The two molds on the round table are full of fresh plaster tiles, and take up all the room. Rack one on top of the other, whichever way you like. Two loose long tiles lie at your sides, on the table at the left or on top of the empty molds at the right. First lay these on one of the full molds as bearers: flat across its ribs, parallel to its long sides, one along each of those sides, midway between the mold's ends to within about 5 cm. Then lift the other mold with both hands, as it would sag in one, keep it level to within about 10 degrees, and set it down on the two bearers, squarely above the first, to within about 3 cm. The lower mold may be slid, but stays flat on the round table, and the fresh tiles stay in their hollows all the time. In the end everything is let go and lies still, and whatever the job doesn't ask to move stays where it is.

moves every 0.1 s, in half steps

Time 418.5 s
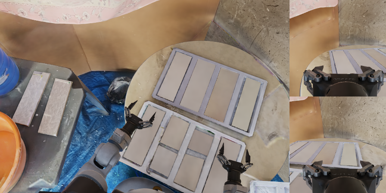C569 R603774301526527593596501473102e559749144 L504770348554526580583498445102e410746213

R506502504497494499500 L502502505500506504500
R510504508492490497500 L503504512499510507500
R528506518485480491500 L505508526496520515500
R534506526482470489500 L509514533495528522500
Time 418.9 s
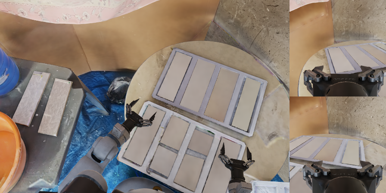C569 R605776303515534593599498484102e570749146 L506772350560532573576502436102e405746223

R552506533477464484500 L507512550495536528500
R559510537473458484500 L509518553493540532500e432476669
R565508541470456483500e686454567 L506516561493542534500e437454686
R568508539469458481500e680434579 L509520558493542534500
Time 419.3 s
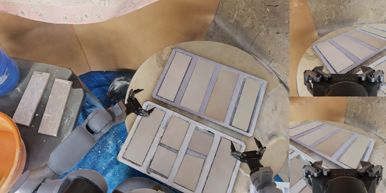C569 R614778311492551586598488517102e601743158 L510775359570550551552513416102e394741255

R564512539469456481500 L508524556492542535500
R564514539470456483500 L506526557492542535500e491416675
R570514539470458483500 L503524560493540534500e513418665
R569510541471458485500 L501528561492540535500
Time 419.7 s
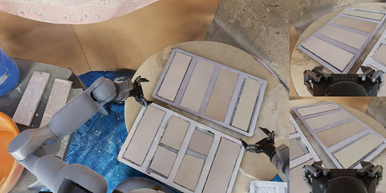C569 R623782318473570566585485551102e626731179 L513779369568569525519516403102e395727289

R567510542471458485500 L506526561492540535500
R566508545473460484500 L506522566493540534500
R561508547471458485500 L509520559491540533500
R558508546472458486500 L508520560491540533500
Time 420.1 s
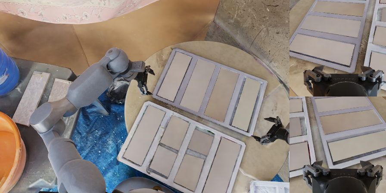C569 R634785325465585539562490578102e634725208 L515783379553585501484511402102e413722313

R556512545475462487500e507440657 L507524558492536530500
R552520538475466487500e493432650 L504532553491532528500
R544526524480476489500 L498538540493522523500e589456556
R531528519486484493500 L499538531496514515500e564460539
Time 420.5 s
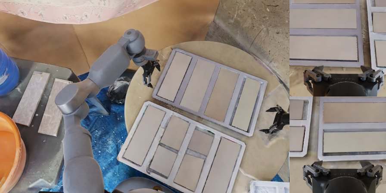C569 R642789332465592518542498591102e633715234 L517789387537592487462502408102e433716327

R518530505490494498500 L488534521498506510500
R506522504 L494526507
R504512500e504484505 L496514502
R502506499e506484499 L500506500e499492503
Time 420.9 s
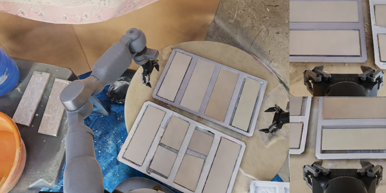C569 R643793332465592515541501591102e631714240 L516793389534593485460500408102e437714328

R507500497 Le497490503
R504500498
L495500502
hold
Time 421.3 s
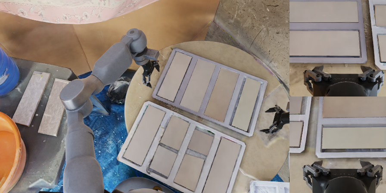C569 R644793332465593514541501591102e631713240 L516793388534593485460500408102e437713329

hold
hold
hold
R500506500 L502506499
R498514501 L502514499
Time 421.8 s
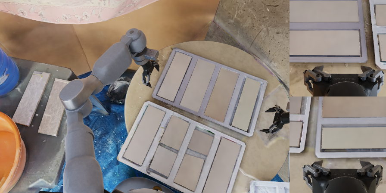C569 R644794332466593515541501591102e631713240 L516793389534593486460501408102e437713329

R496528500500498500500 L503526497
R491542500 L504538494e505496502
R490546498e495500509 L506538493e506494504
R490542498e495498509 L501536497
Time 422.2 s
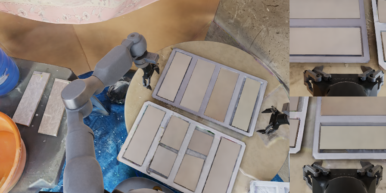C569 R642801333465592515540500591102e630714241 L517800388534593486460500408102e438714329

R498534496 L505528498
R495526502 L508528494
R492524501 L505524496
R492522497 L505520496
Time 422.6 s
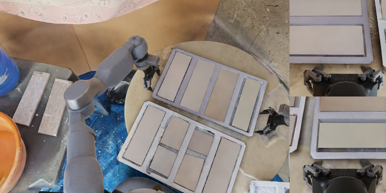C569 R642805333466593515540500591102e629714242 L518804388534593486460500408102e439715329

R495516498 L503514497e502488505
R495512498e502490504 L504508498e502484505
R497508499e502488504 L496504502
R503504497
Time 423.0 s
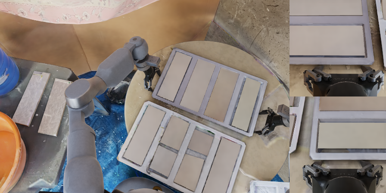C569 R641807333465593515540501592102e629714243 L519806388534593485460500408102e440713330

R501504497
R501504497
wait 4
R499500498 L500500500
R497498499 L502498499
R494494501 L505494496
R488490503 L510490493
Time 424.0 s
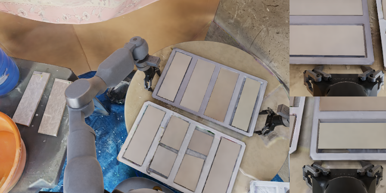C569 R641806333466593514540501591103e629713243 L519806387534593486460500408102e440713330

R479490507500498500500 L521488488500504500500
R472488515 L530484484e508484507
R462488517503496501500e505484502 L536482477499506498500e506482508
R452486520503494503500e506484499 L543480469498506496500
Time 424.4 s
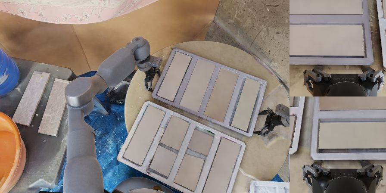C569 R641806333468594513541501591103e631712241 L518806387530594487460500408102e440711330

R447486509502494505500 L540480462495506494500
R439486501503496507500 L535480456494508492500
R435488492503496507500 L532482450494508492500
R431488489502496510500 L530482449494508492500
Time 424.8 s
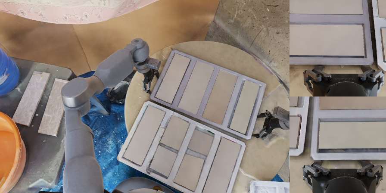C569 R638806328469594512542502591103e634711235 L516805384529595486459499409102e436710330

R430486490502494510500 L526482451496508491500e478488499
R427486494504494509500e513488476 L522482451496508491500e477484497
R420486499504494509500e512486479 L514484454495508494500
R420484497501494508500 L512484455495506494500
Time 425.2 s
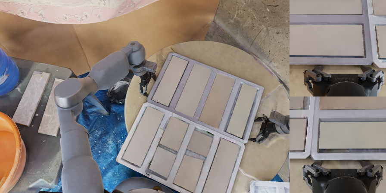C569 R633806324469594512542502591103e637709229 L511805380529595486459499409102e430708328

R416484499502492510500 L511486456495506494500
R416486499502492510500 L511486456494506492500
R423488500502494510500 L517486459494506492500
R429488504502494510500 L523486463494506492500
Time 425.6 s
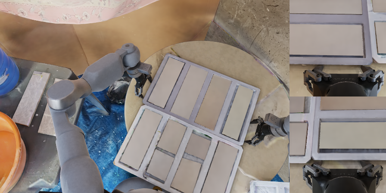C569 R627806321469594512542503591102e638709226 L506805378529594485459499409102e425707327

R440486508502492510500 L533486467495506494500
R444486512502492510500 L537486470495506494500e506492504
R447486513502494510500 L539486469495506494500
R447486513502494510500 L539486469494506492500
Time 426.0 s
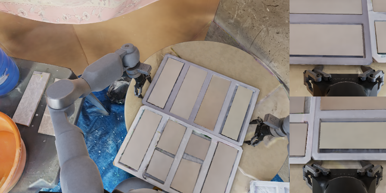C569 R627806321469594512542503591102e638709225 L505805378529595485459499409102e424706327

R447486513502492510500 L540486471494506492500
R447486513502492510500 L540486471494506492500
R447486513502494510500 L540486471495506494500
R447488513502494510500 L540486471495506494500
R452488511504494509500 L536488473495506494500
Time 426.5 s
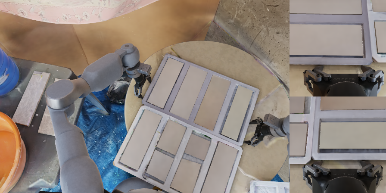C569 R627806321469594512542503591102e638709225 L505805378529594485458499409102e424706327

R457488511504494509500 L533488476496506491500
R468492506504496509500 L524488485496504491500
R479494503506498508500 L514490492499502492500
R494486496505500506500 L504482498499502494500
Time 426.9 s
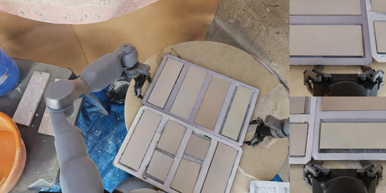C569 R626806320467593514542502591102e639709223 L505805377531594484458499409102e423706326

R507480490 L492476506
R514468483503500501500 L475462509500496496500
R520458476 L460454509501490497500
R505458463 L436456500503478497500
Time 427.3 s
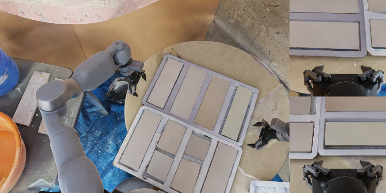C569 R629800316466593515542501591102e641706217 L498799379534593487463500407102e416703323

R490464454 L430462490502468495500
R475474441e515472436 L406478481502458495500
R466482434e511472431 L403484476502452495500
R463488429499500498500 L395488471500450496500
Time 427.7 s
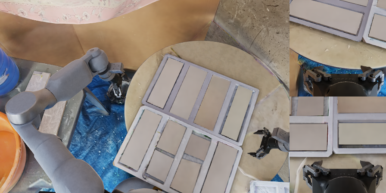C569 R625795304467593515543500590102e643701205 L477796377539592500495502400102e396696309

R462488430 L397486472502450495500
R458490427 L395486473502450495500
R458490427 L394488474502450495500
R460490426497498499500 L394488475502448495500
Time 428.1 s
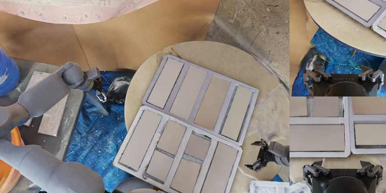C569 R618793291468593515543500590102e643697191 L453793374539590518534504406102e382685292

R461490428 L392492470501448497500
R461490428 L392492470501448497500
R460490426 L395494471500450496500
R460490426 L394494474500450496500
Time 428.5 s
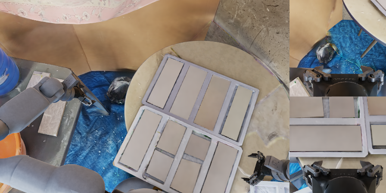C569 R612791277468594515543500590102e641693179 L429792369531589533567504426102e376672277

R461490428499500498500 L393494476502448495500e496438451
R465494437 L400502477502452495500e500446465
R468498444 L402512478501458497500
R477504458 L413526482501464497500
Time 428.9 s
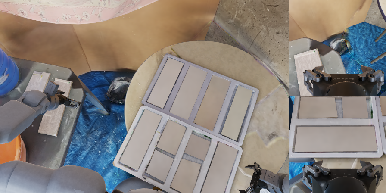C569 R606790265469594515543500590102e638688169 L408794365521588543588502452102e375664270

R483506466 L413536482501468497500
R484508474 L416544485501470497500
R487510477 L415546486501470497500
R488510479 L424544488501472497500
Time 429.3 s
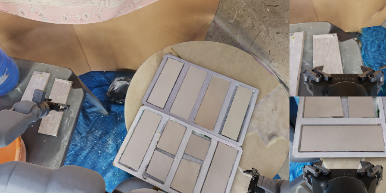C569 R604792261469594515543500590102e637686166 L391802362513587548596501473102e376664271

R489510481 L431542489499476498500
R491506484 L453530493499484498500
R492504488 L470518496502488499500
R496502495 L489506500
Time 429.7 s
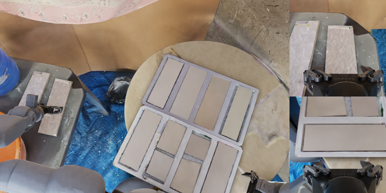C569 R603793258469594514543500590102e636685165 L381808360507587549599501484102e376665273

R497500497 L503502501e504496509
L509500505e504496509
L511498504
L511498504
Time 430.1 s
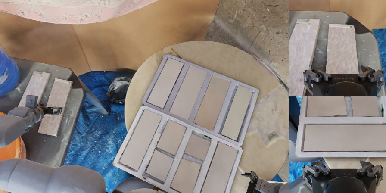C569 R603793258469594514543500590102e636685164 L380808360507587549599501485102e376665274

L509496505
L508498503
L505498502
L504500500
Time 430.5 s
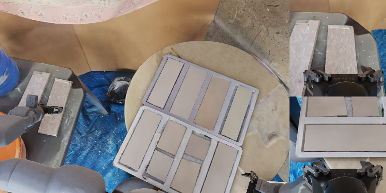C569 R602793258469594514543500590102e636685164 L381808361507587549599501485102e376665274

hold
hold
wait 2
L502504504499500503500
L502506505501500506500
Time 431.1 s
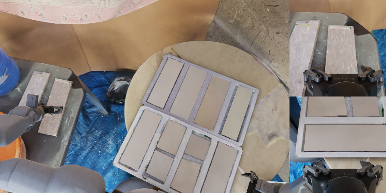C569 R602793258469594514543500590102e636685164 L381808361506587549599502485102e376665274

L507510506500502509500
L509512505500502511500
L509510505501502508500
L509512505501502506500
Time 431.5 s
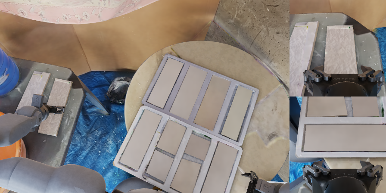C569 R602793258469594514543500590102e636685164 L382810362501587550598508484102e376667276

L503514507501500508500
L504512505501500506500
L503512501
L496512502
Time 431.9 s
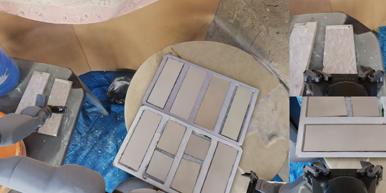C569 R602793258469594514543500590102e636685164 L383812364498586551598511484102e377669277

L495512502
L489510500
L487510501
L485510500
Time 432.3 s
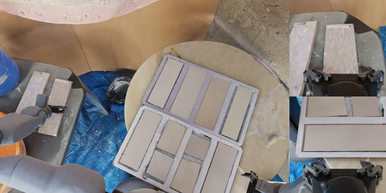C569 R602793258469594514543500590102e636685164 L382814364498586551598511484102e377670279

L485508500
L487508499498500496500
L487508499498500490500
L487508499498498490500
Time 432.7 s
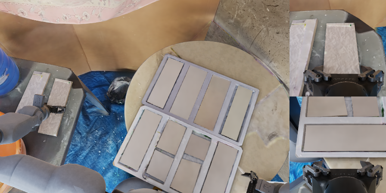C569 R602793258469594514543500590102e636685164 L381815364503587550598506484102e377671280

L487508499498498490500
L496506500499500492500
L493504499499500494500
L497504499
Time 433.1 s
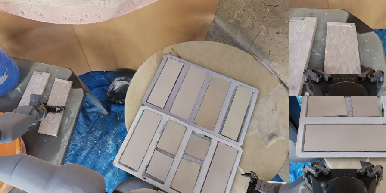C569 R602793258469594514543500590102e636685164 L381816364508587549599500484102e377672280

L495504498
L495502498
L495502498
L495502498
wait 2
L497500499498500501480
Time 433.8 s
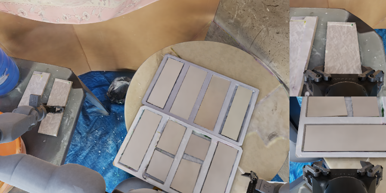C569 R602793258469594514543500590102e636685164 L381817364509587549599499484100e377672280

L497500499498500501480
L496500500501500502484
L496500502501500502484
L496500502501500502484
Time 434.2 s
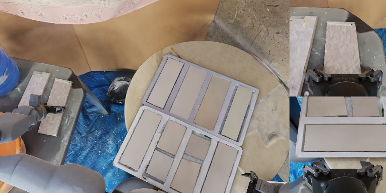C569 R602793258469594514543500590102e636685164 L381817364509587549599499484099e377672280

L496490502
L498482501
L516458502500506500490
L539438509501512497490
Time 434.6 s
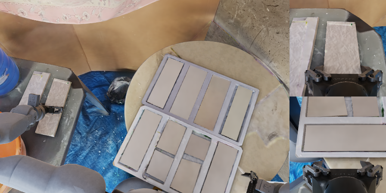C569 R602793258469594514543500590102e636685164 L380812363508588547598501481099e377669277

L574420513502522495490
L593416511503530497490
L613412512503536497490
L622414513501540497490
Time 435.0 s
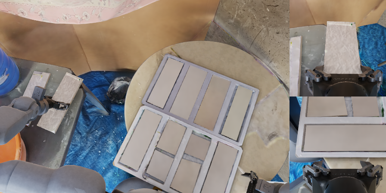C569 R602793258469594514543500590102e636685164 L397797364518588544592501461099e376662271

L632430515502540495490
L636444515502538495490e504492509
L647468510501538497490e506508528
L658484510501540497490
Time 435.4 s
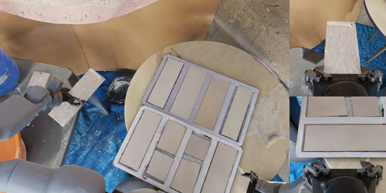C569 R602793258469594514543500590102e636685164 L422789367529588538579501438099e377663273

L665492505500540496490
L660490509501540497490
L661488511501540497490
L662488513502540495490
